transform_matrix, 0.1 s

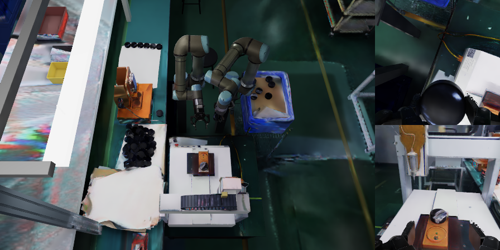R 500 -56 266, 93 10 -34, 11 -99 0, 73. L 448 59 357, -10 -3 -99, 93 34 -11, 62. Camera 1319 -154 1963, -45 0 -89, 0 100 0
right matrix: 0.339 0.108 0.935 0.500 0.038 -0.994 0.101 -0.056 0.940 0.002 -0.341 0.266; gripper: 0.073
left matrix: -0.344 0.933 -0.101 0.448 0.939 0.342 -0.034 0.059 0.003 -0.107 -0.994 0.357; gripper: 0.062

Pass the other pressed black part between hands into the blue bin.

right matrix: 0.339 -0.132 0.932 0.522 -0.044 -0.991 -0.125 -0.178 0.940 0.002 -0.342 0.266
left matrix: -0.344 0.933 -0.102 0.448 0.939 0.342 -0.034 0.059 0.003 -0.107 -0.994 0.357; gripper: 0.048
